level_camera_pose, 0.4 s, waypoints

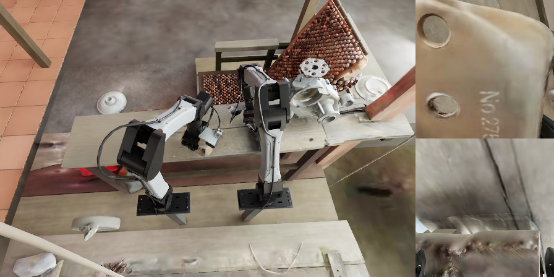R 197 829 509, 29 88 -39, 28 31 91, 98. L -66 807 411, 0 100 -1, -37 -1 -93, 79. Camera 876, -2 89 46, 100 2 0
R549707377529588461528531591098 L484702353500600499463499407079

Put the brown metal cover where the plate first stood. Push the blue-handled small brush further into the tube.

R550704372528587460526533591098 L484702353499600499461499408039
